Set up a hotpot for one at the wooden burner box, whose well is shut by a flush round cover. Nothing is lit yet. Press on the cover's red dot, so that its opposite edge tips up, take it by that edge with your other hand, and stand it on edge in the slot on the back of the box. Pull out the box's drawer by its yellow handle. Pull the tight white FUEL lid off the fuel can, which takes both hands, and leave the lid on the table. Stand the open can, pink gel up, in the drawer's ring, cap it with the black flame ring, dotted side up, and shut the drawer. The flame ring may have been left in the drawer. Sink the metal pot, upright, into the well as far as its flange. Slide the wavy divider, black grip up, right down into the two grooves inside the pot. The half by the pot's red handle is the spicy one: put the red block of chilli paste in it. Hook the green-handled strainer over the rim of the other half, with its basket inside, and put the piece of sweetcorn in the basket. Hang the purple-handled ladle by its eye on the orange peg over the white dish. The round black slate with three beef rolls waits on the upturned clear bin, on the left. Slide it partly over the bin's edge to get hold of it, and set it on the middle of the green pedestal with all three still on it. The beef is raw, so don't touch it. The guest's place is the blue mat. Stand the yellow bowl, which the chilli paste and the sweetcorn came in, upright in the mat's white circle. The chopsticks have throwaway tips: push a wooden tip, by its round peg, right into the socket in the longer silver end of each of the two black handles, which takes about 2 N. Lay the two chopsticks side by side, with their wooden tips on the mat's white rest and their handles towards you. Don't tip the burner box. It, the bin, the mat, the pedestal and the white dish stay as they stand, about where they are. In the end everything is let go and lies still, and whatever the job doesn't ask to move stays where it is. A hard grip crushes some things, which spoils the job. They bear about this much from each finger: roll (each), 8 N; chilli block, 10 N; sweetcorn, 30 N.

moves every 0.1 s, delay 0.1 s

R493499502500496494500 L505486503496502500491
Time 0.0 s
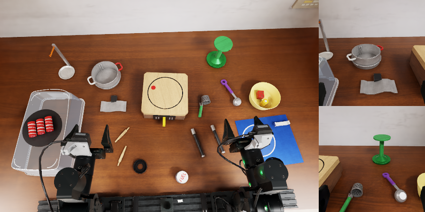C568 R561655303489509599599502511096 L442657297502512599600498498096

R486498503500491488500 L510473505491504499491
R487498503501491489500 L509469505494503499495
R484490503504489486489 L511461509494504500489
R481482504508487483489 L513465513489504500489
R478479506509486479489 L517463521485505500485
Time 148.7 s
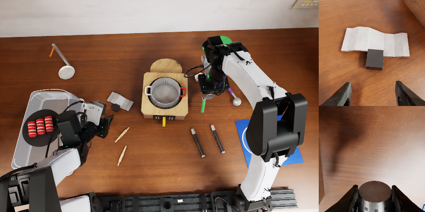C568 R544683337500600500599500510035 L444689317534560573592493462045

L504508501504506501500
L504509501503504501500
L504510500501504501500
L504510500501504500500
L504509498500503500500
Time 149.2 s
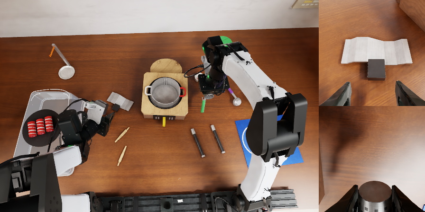C568 R544683337500600500599500510035 L445690321537554575590500456045

L504507497499503500500
L504506496
L503505496
L503506496
L503506496
L503506496
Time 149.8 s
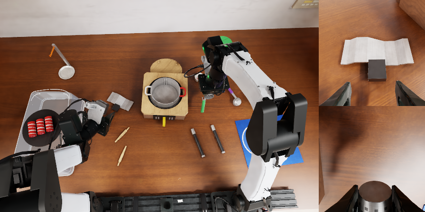C568 R544683337500600500599500510035 L445690321538554575589501455045

L502504497
L501502498
L501502498
L501502498
L500502499
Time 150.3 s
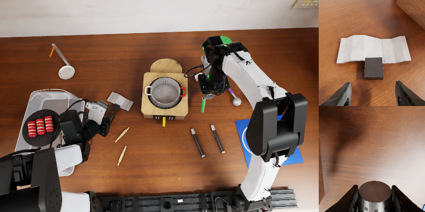C568 R544683337500600500599500510035 L446691320539554574589500453045

L500500500
hold
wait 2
L501506504499499500500
L503513507497498500500
L503513506496497500500
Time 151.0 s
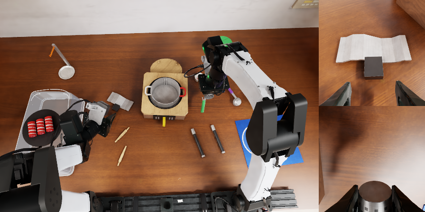C568 R544683337500600500599500510035 L447693320540555574588500453045

L503508512498497501500
L501502518501496501500
L501502520502496501500
L498499517502496501500
L498498515501497501500
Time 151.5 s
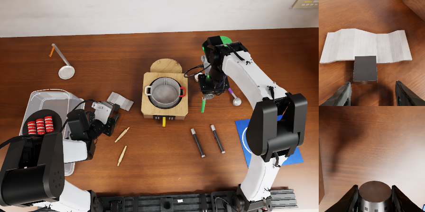C568 R544683337500600500599500510035 L449697322540556573588499453045

L499498516502497500500
L501498517502498500500
L502499516
L502498516502498500500
L500497515502497500500
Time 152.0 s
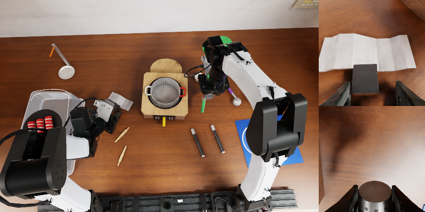C568 R544683337500600500599500510035 L451698325540555573588499452045

L498498512501497500500
L497497510501497500500
L497497509501497501500
L497497509
L497497509
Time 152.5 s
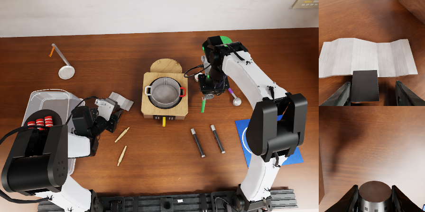C568 R544683337500600500599500510035 L451698326540555574588499453045

L497498507
L498499504
L499500502
hold
hold
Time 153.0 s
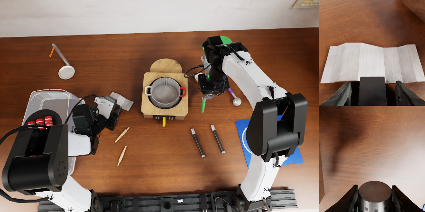C568 R544683337500600500599500510035 L451697328538554575589500455045

hold
hold
L501500500500501499460
L501500500500501500460
L501500500500501500478
L501500499500500499478
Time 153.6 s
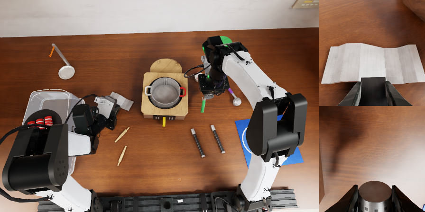C568 R544683337500600500599500510035 L451697328538554575589500455024

L501500499500500499478
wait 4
L500481503504501500490
L500462507507501501490
L501441510508499500490
L502426516511498499490
L507435515504493495490
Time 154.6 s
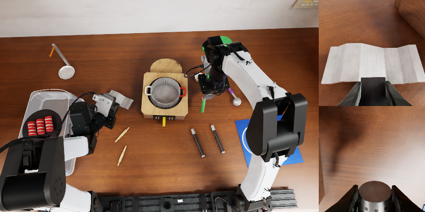C568 R544683337500600500599500510035 L451689328538553575589500455024

L510451510495489492490
L512467506488485490490
L509471507487482490490
L508472509487480490490
L507471511488479490490
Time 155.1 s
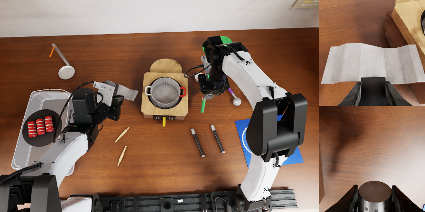C568 R544683337500600500599500510035 L459676329537561570592484465024

L507469512489479489490
L507466512490479489490
L508466511490480489490
L509467510490480489490
L510470510489480490490
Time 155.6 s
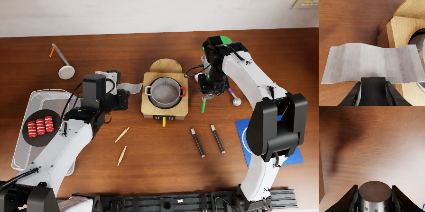C568 R544683337500600500599500510035 L465668331533572562594466490024

L510475509488480490490
L510479509487480490490
L510480508487481490490
L512480508487481489490
L514481507486482488490
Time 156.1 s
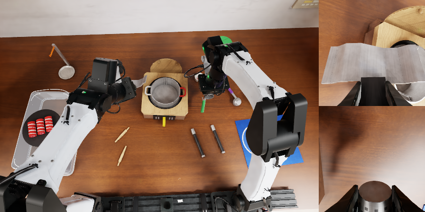C568 R544683337500600500599500510035 L472661332531579553588455514024

L514483506486482488490
L514484506486482489490
L515485505486483489490
L516486504486483489490
L516487503485483489490
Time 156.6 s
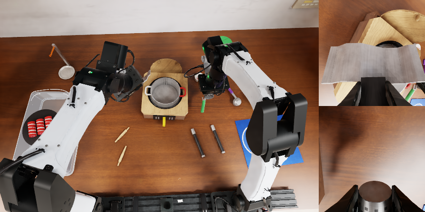C568 R544683337500600500599500510035 L478657333532585541576451542024

L517488502485483489490
L517490503485483489490
L517491502485483489490
L517493501484483489490
L517494500484483489490
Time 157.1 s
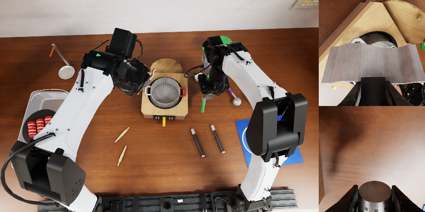C568 R544683337500600500599500510035 L485654334536589528558455569024

L518494500484483489490
L518495500483483489490
L518495500483483489490
L518495501483483489490
L518495501484484488490
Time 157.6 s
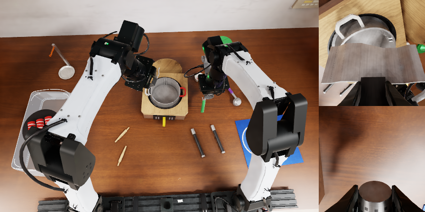C568 R544683337500600500599500510035 L491653335542589518539465585024

L519495502484484488490
L518495500484484489490
L517496500485486490490
L514496499487488491490
L510499499490491494490
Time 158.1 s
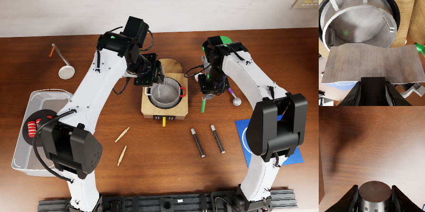C568 R544683337500600500599500510035 L498653336551585509515480597024

L507501499492493496490
L506503500494494497490
L505504500495495498490
L504504501496496498490
L502504499497498499490
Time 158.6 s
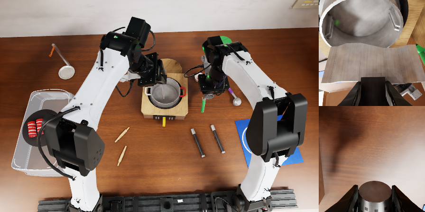C568 R544683337500600500599500510035 L500654337554584507506488599024

L502503499497499499490
L501502498
L501502498
hold
hold
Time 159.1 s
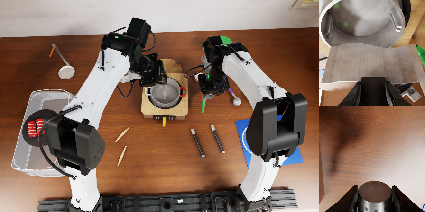C568 R544683337500600500599500510035 L500655337555584507504489599024

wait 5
L500503499
L501506499500501501490
L501509498
L502511497499502501490
L501511497
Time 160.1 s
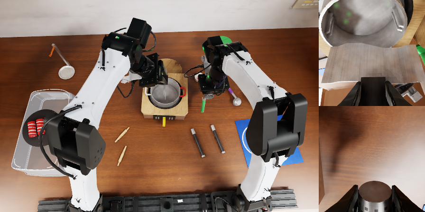C568 R544683337500600500599500510035 L501655337555583506504490599024

L501509498
L501507498
L501506499
L500506499
L500506499
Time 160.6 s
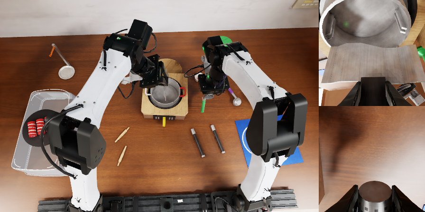C568 R544683337500600500599500510035 L501657336555584505505491599024

L500504499
L500502499
hold
hold
hold
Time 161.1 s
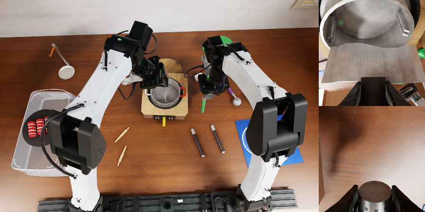C568 R544683337500600500599500510035 L501658336555584504506492599024

hold
L499502499499500500490
L499504498
L499506497498500501490
L499506497
L499506497498500501490
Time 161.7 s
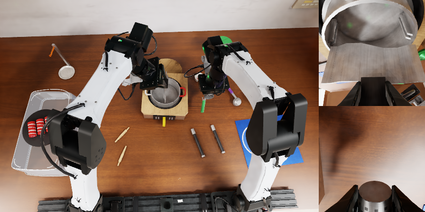C568 R544683337500600500599500510035 L501660335554584503506493600024

L498507496
L498506497498500501490
L498507496
L498505499
L497505501497499500490
